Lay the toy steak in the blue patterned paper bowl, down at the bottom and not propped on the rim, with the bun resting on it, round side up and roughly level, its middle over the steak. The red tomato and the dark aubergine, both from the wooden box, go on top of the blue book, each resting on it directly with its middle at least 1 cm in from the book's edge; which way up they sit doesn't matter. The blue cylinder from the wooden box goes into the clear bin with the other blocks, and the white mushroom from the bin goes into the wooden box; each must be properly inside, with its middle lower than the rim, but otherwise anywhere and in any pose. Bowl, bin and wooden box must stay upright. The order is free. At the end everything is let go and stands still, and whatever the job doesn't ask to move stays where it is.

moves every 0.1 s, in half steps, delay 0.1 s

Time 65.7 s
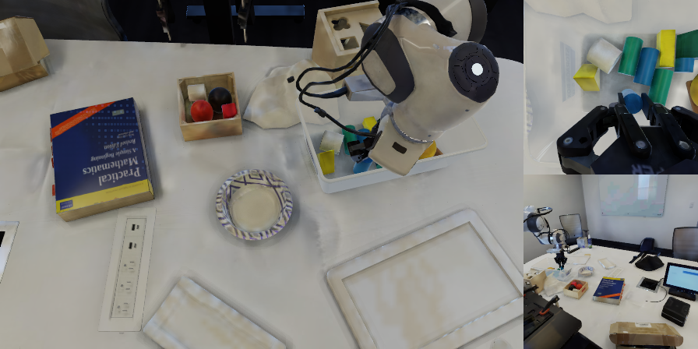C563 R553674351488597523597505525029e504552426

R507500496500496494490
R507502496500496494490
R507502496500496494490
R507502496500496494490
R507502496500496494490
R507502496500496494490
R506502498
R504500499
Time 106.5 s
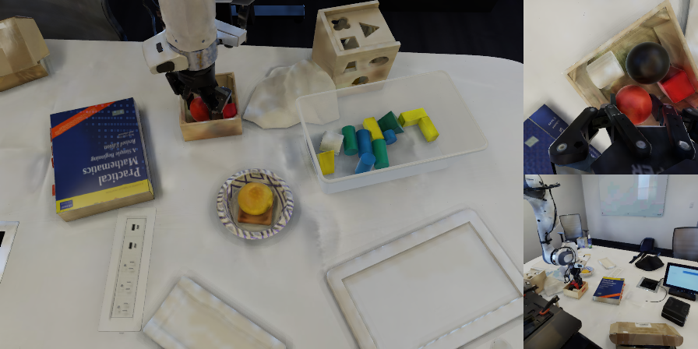C563 R468677382495600500591505458049e474512430

R481380491507484502490
R445394473507468502490
R415410455507454502490
R377434436507442502490
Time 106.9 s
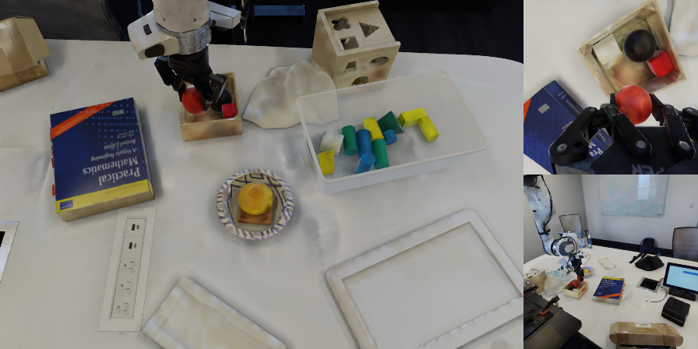C563 R465662376494600499594505465049e471503437

R353454418507434502490
R348476409506430500490
R351492406506428500490
R370518411506432500490
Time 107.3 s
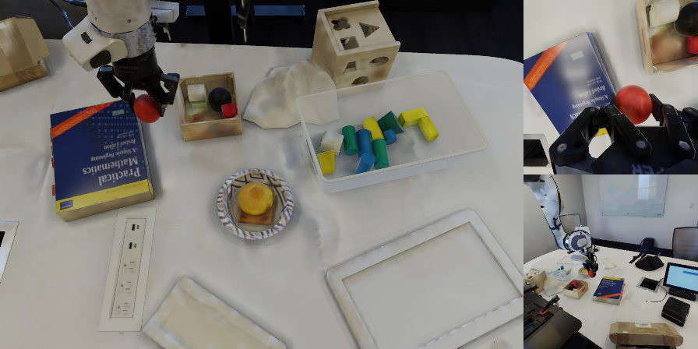C563 R446655366493600498599507490049e461501438

R388536416508436500490
R416554426508444498490
R437562434508452498490
R458564446506462498490
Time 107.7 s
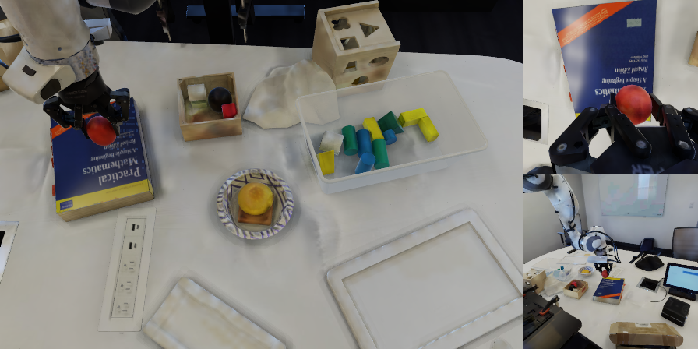C563 R425656354493600496598508520049e448508435

R469560455506470498490
R484550467506478500490
R490540476506484500490
R497532484506490500490
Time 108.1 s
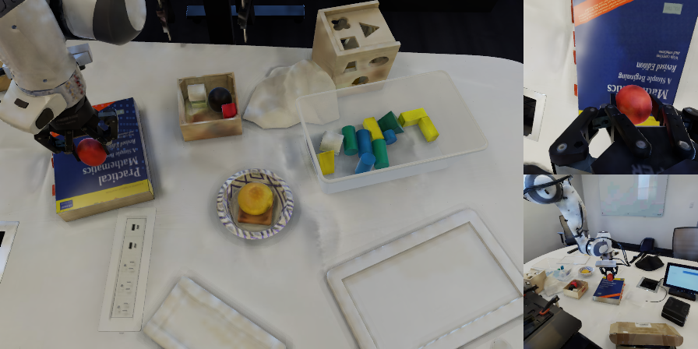C563 R418666348494600495594507534049e442519430

R501526491506492498490
R503522495506492498490
R506520498506492498490
R506514498506494498490
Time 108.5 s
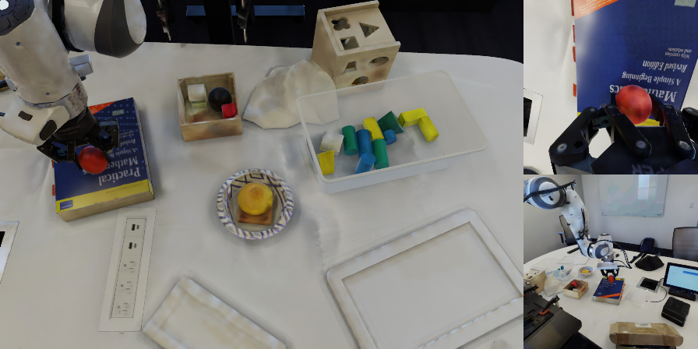C563 R418670346494600496593507535049e441523428

R506508498504494499490
R506502498504494499490
R504500499504494499490
R504498501504494499490
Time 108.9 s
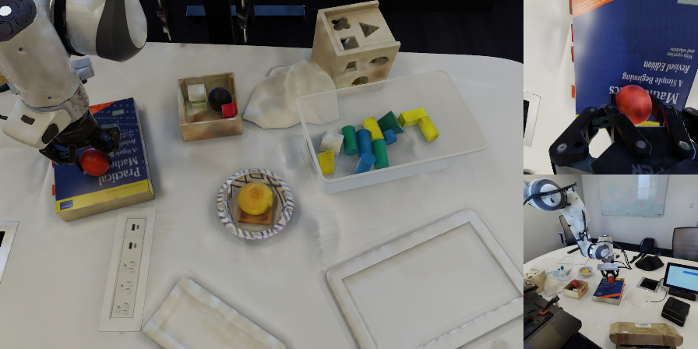C563 R418672346494600496593507535049e441524428

R506498500504494499490
R506500500504494499490
R506500500504494499490
R506500500504494499490
R506500500504494499490
R506500500504494499490
R504500501504494501490
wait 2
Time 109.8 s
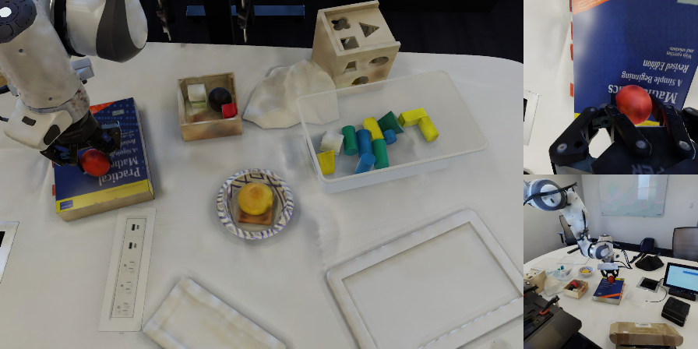C563 R418672346494600497593507537049e441525428

hold
hold
hold
hold
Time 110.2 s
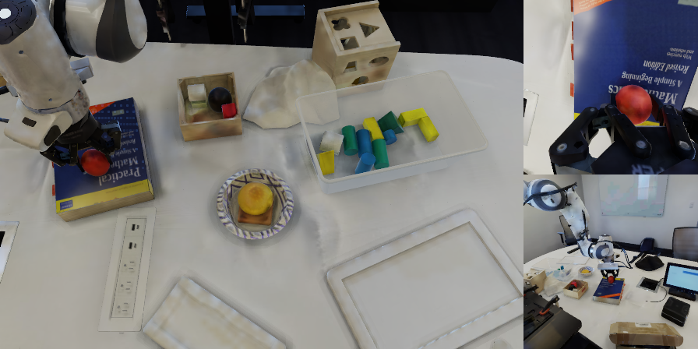C563 R418672346494600497592507538049e441525427

hold
R502498499500500500525
R502498499500500500525
R505490509500500500525
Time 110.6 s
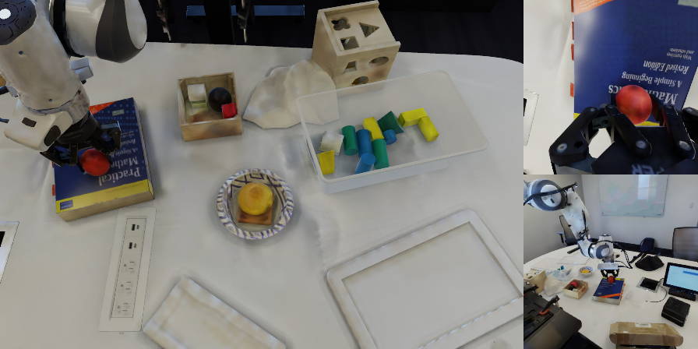C563 R418672346494600497592507538052e441525427

R506484519500500500518
R508462525500500500509
R511440530
R521416540
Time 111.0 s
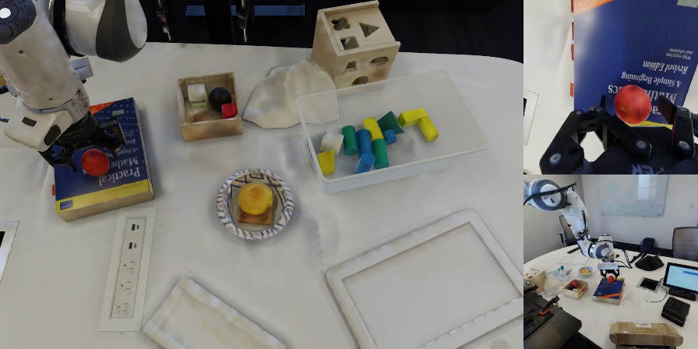C563 R418671346494600497592507538074e441523428

R530398549
R554400565503486497500
R572408578505472494500
R603434596506456492500
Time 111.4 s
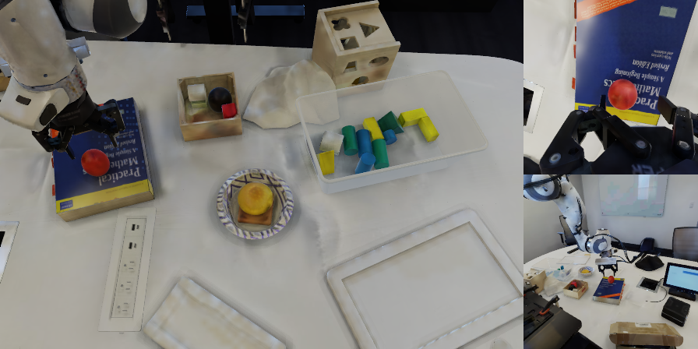C563 R422660349494600497591506542074e443515432

R621456607505446490500
R633476624507440489500
R637486629505438488500
R635496632503438489500
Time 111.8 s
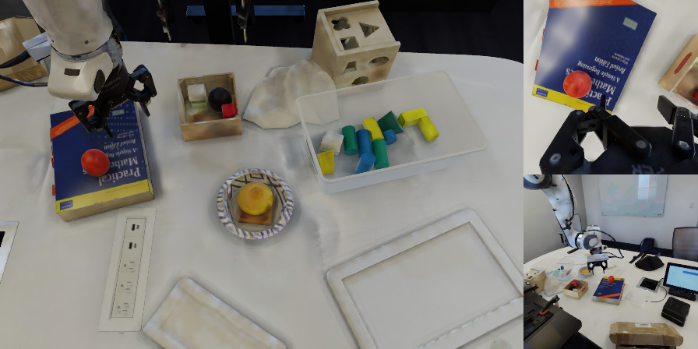C563 R440656361500600501576499565074e446505438

R631504631503438489500
R620514622501442491500
R610522610502444493500
R591530591498458494500
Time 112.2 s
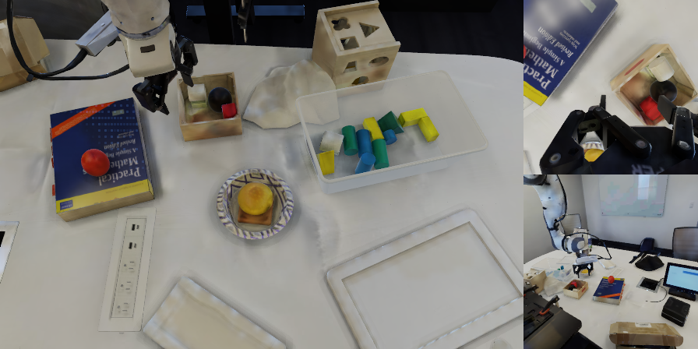C563 R460659378504600507552492585074e448501440

R580538574499468496500
R562542552497482497500
R547548536495490497500
R529542520493498498500
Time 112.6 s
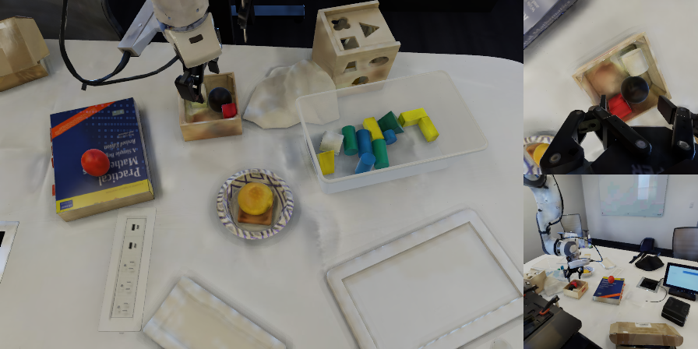C563 R472664388504599510536489593074e452502438

R517536514494502500500
R509522508494506500500
R503510501494506500500
R501502497494506500500
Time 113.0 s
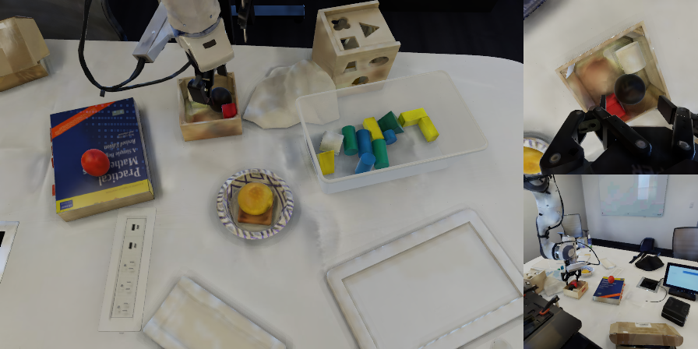C563 R475669391505599510533489594074e454505435

R499500496494506500500
R499498496494506500500
R499500498494506500500
R499500498494506500500
R499510498494506500500
R499520498496506499500
R501532497496506499500
R503540497494506500500
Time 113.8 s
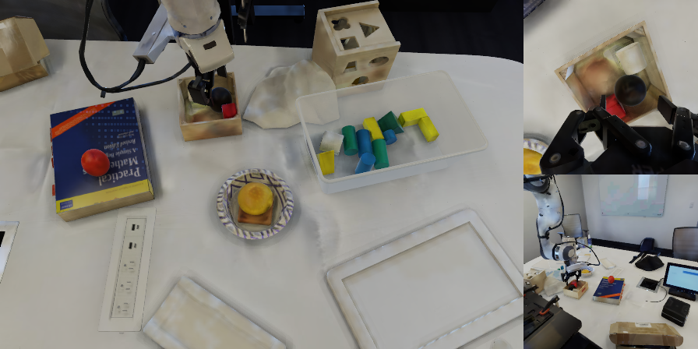C563 R475670391504599510533489594074e454507434

R503544497494506500500
R503544497494506500500
R503532497494506500500
R503528495494508500500
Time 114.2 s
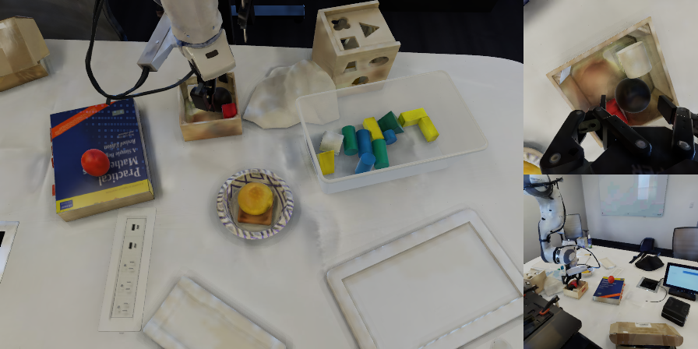C563 R475676391504599510533489594074e455511431

R503524495494508500500
R501522496494506500500
R501520497494506500500
R501520497494506500500
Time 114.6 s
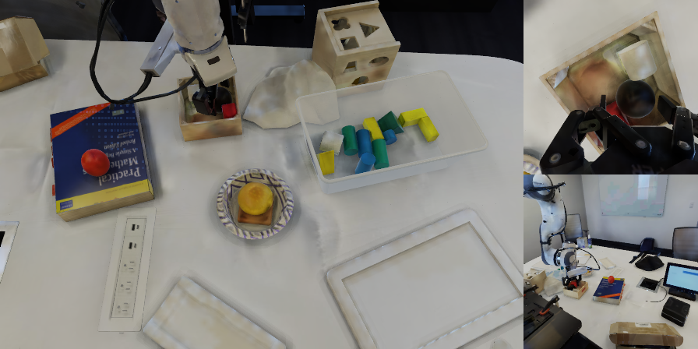C563 R476679391504599510533489594074e456514429

R501516497494506500500
R501514497494506500500
R499514498494506500500
R499510498496506499500
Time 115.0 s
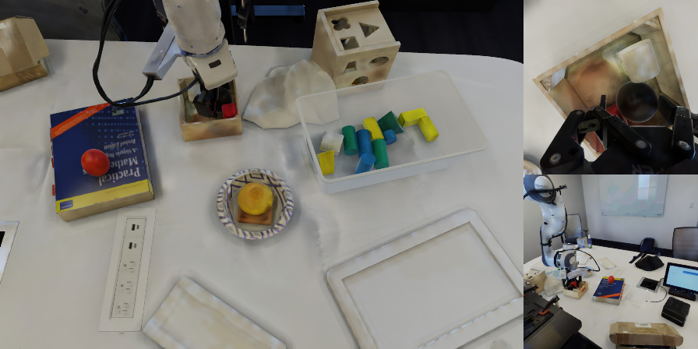C563 R476682392504599510533489594074e456515428

R499506498496506499500
R499504498494506500500
R499502498494506500500
R499500498494506500500
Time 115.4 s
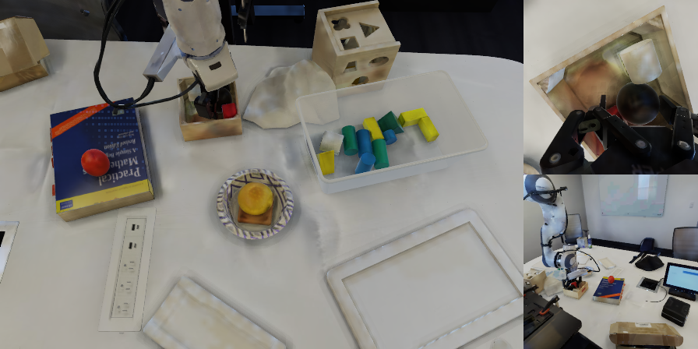C563 R476683392504599510533489594074e456516428

R499500498494508500500
R499500498494508500500
R499500498494506500460
R499500498496506499460
R499500498496506499460
R499498498496506499460
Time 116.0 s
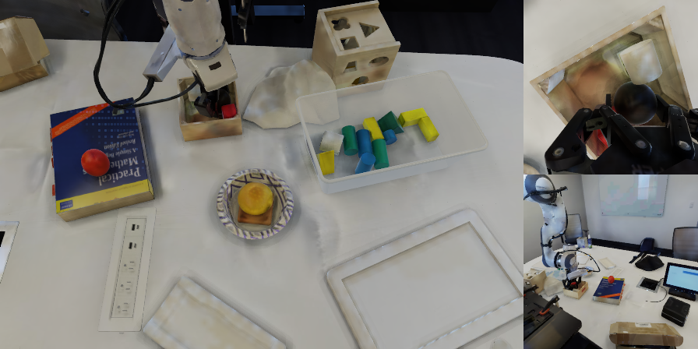C563 R476683392504599510533489594058e457517427

R499498498496506499460
R499498498496506499460
R500488506496506499460
R500478513496506499490
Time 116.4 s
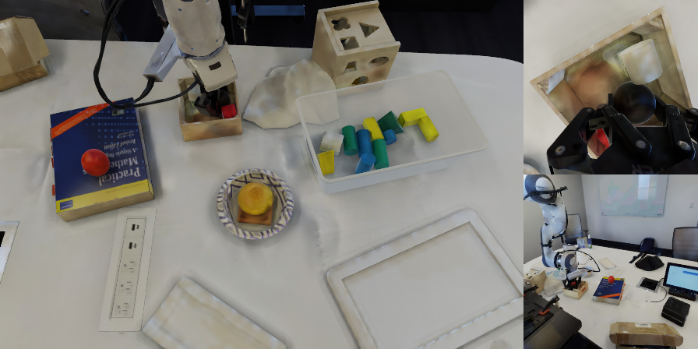C563 R476683392504599510533489594056e457516428

R499460517496506499490
R496440520496504499490
R494410523496504499490
R495388525496504499490
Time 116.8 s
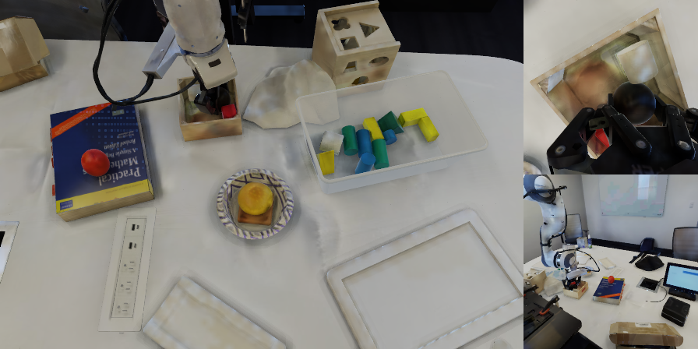C563 R476681392504599509534490594056e456514429

R483378520
R470380518
R438394503501498502490
R412408488503492501490
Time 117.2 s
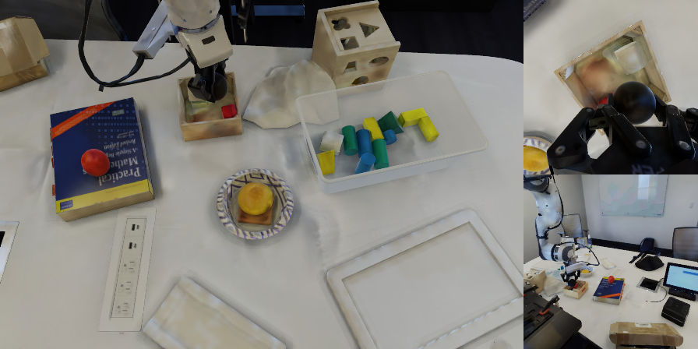C563 R474668391505600507535492593056e453505436

R378430471504486499490
R357448457504484499490
R341466447503482497490
R340480443503480497490
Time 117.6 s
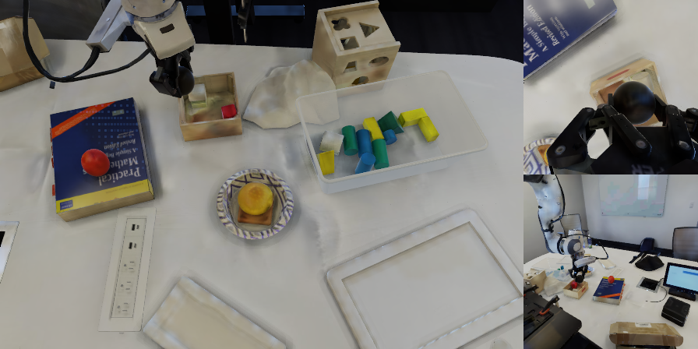C563 R455658385502600508528492596056e445499444

R349494445505480496490
R357506444505480494490
R377524448504484492490
R392536450504486492490
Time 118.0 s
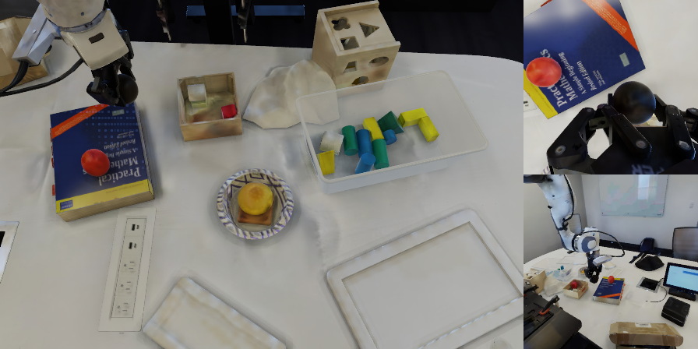C563 R429655378500600509518491598056e435502446

R417550457502492493490
R435556460502496493490
R454558466503498495490
R466556471
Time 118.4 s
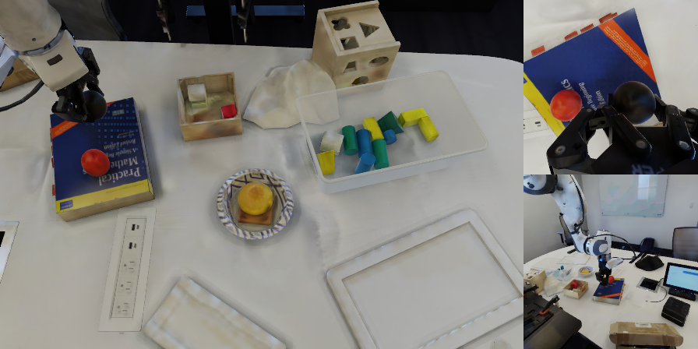C563 R416660372500600510514490599056e428509444

R479548479
R487540485
R495532491
R498526494
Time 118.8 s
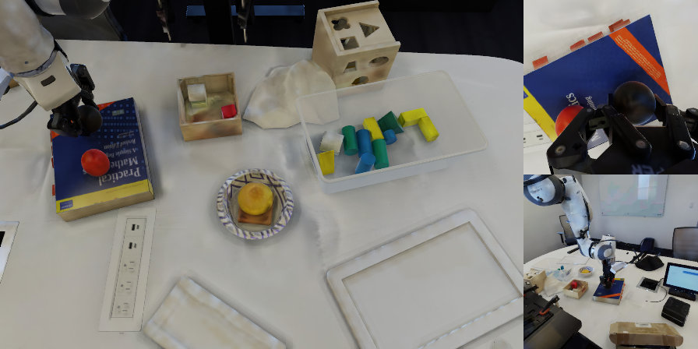C563 R411668369502599510514489598056e425517440

R501524496
R501522497
R501516497
R501510497
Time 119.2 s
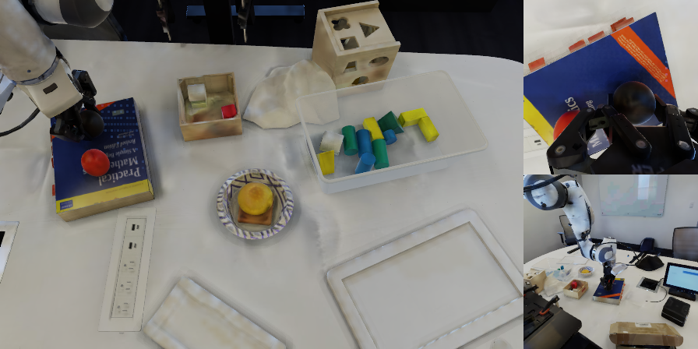C563 R411671369502599511514489598056e424520439

R499504498
hold
hold
hold
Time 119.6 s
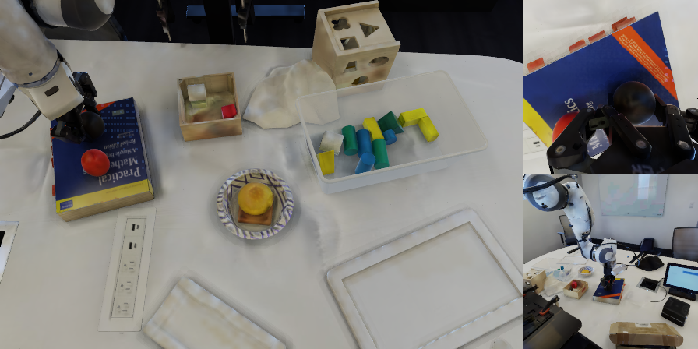C563 R411672369502599511514489598056e424521438

hold
R502500499500498500514
R502500499497500499512
R505490509497500499512
R507480517497500499507
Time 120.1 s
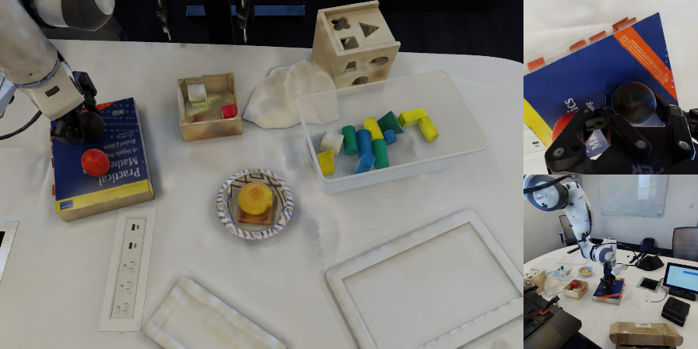C563 R411672369502599511513489599064e424521438

R510462520
R512444524
R527424521
R543410518
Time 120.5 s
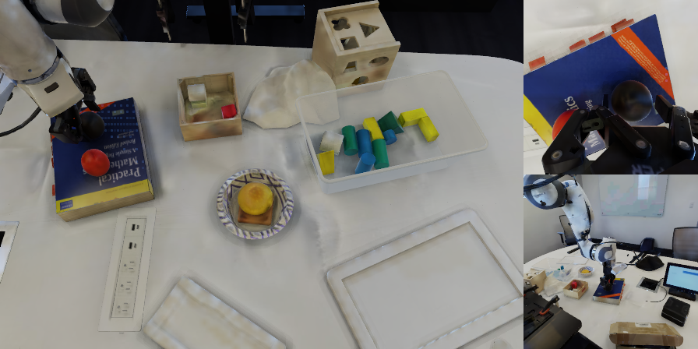C563 R411671369501599511512489599068e425519439

R586408513
R620412509501502496500
R657424508502484499500
R681434504501468502500
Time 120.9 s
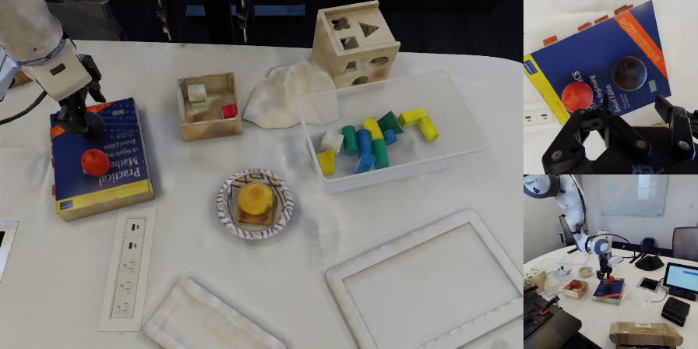C563 R420659367501600508509491599068e430510441

R694442511497454505500
R691446516496448508500
R684452520492446509500
R678456520490444507500
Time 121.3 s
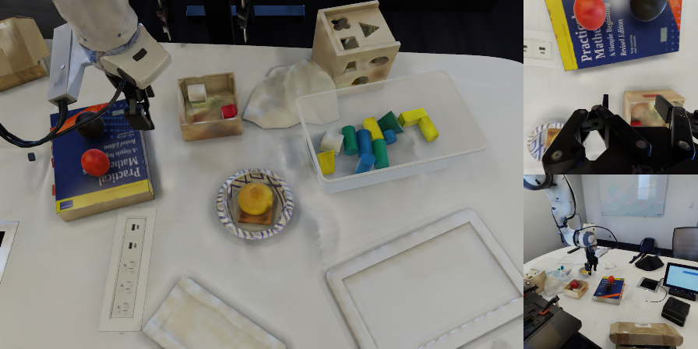C563 R450653364498600508484492598068e442504440

R675460519489444504500
R675464517487444504500
R676470514486442502500
R678474514485440500500
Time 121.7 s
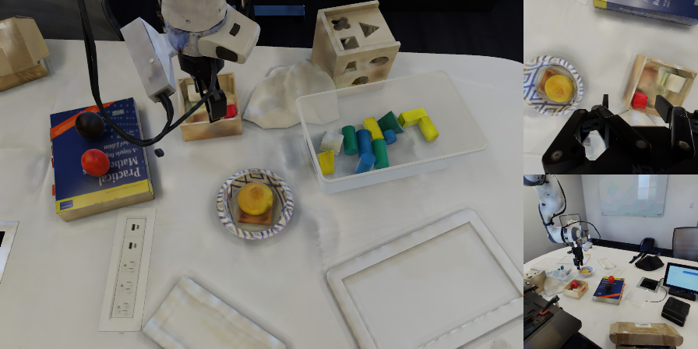C563 R477648364494600502455495589068e453501440

R680480513487440500500
R679484511487440498500
R676498506489440497500
R676512500488440495500
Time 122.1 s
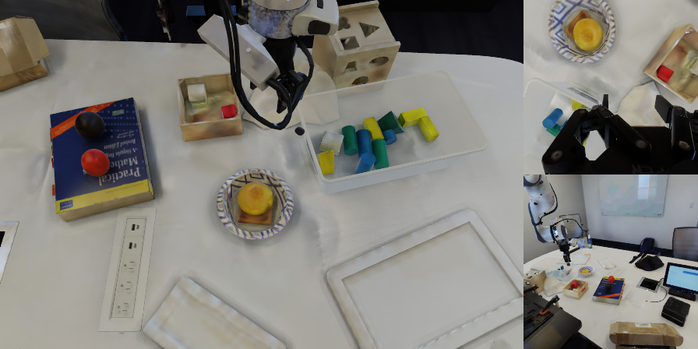C563 R505646366493600494430499571068e463500438

R660538494489444493500
R644562491491450492500
R610586489495464491500
R581604485498478492500
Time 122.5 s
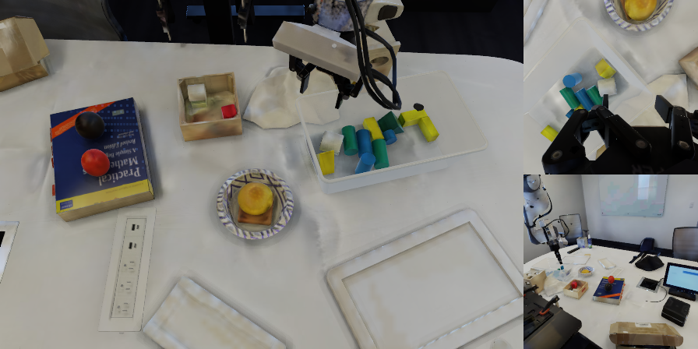C563 R528649367496599488413502549068e472505435

R551604482498490494500
R532598482498496494500
R522574483498500494500
R516552485498502492500
